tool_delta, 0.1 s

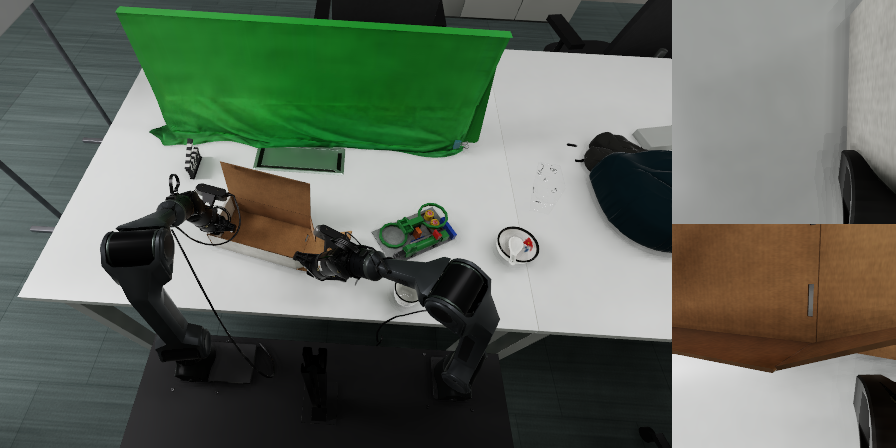R -45 878 398, -38 88 28, 87 44 -23, 0. L -317 909 542, 8 96 28, 96 0 -28, 8. Camera 934, 2 85 52, 100 -2 0

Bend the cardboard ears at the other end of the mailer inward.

R524493509500500501500 L500500500500500500492
